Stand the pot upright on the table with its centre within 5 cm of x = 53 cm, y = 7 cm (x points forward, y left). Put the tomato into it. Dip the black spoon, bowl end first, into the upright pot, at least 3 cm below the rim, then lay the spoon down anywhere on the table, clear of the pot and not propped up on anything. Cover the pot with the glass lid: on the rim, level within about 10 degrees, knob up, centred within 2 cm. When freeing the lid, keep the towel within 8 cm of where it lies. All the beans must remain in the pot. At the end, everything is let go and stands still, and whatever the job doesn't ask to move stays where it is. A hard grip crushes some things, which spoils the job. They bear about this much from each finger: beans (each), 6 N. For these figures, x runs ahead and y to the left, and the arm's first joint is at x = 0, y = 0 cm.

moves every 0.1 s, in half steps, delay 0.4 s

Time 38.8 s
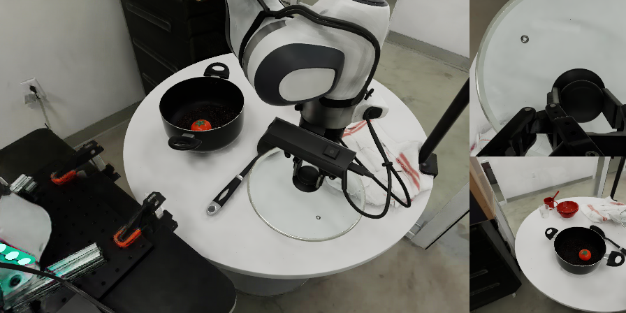C549 R536619342501600501420500560045e468464321

R387446622
R388450625
R390452626
R390456626
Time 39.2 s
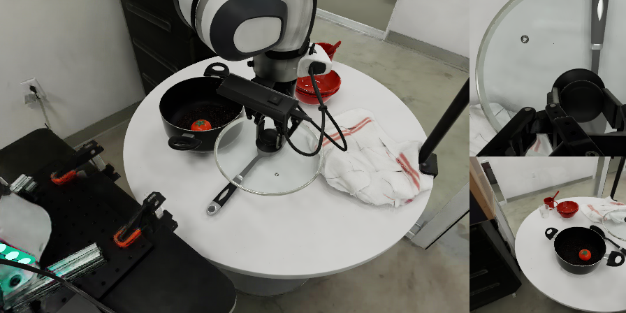C549 R520614361500600501420499560045e458458328

R394460627
R399464631
R408476629
R416490626
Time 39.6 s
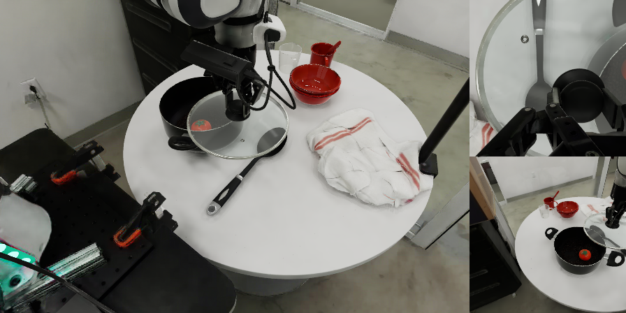C549 R503610383500600502421499561045e449456335

R446516588
R475538555494500498490
R502534522494502500490
R518520509494502498490
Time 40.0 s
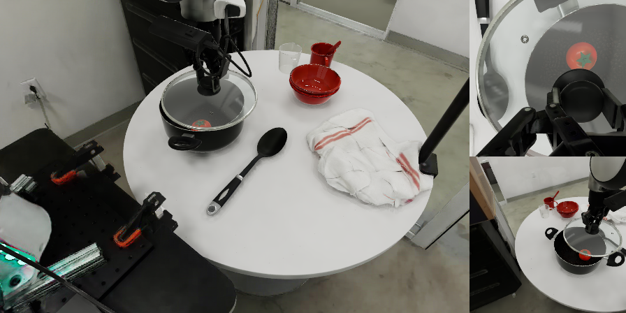C549 R482607405499600502421498561045e440456341

R522504509
R519490512
R517486511
R516486509
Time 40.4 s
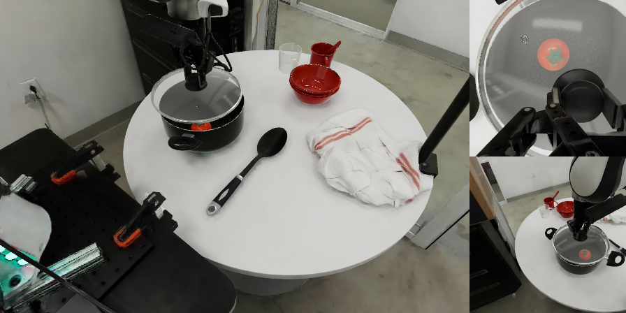C549 R475612413498600501421498561045e439460347

R511488505
R506492500
R502494496
R500496496
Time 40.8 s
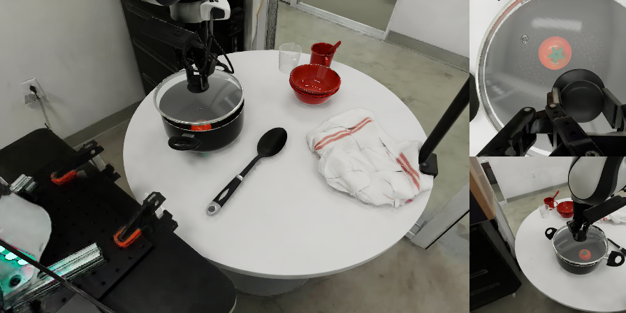C549 R476613414499600501421499561045e439461348

R497496497
R497496497
R499496497
R498496499
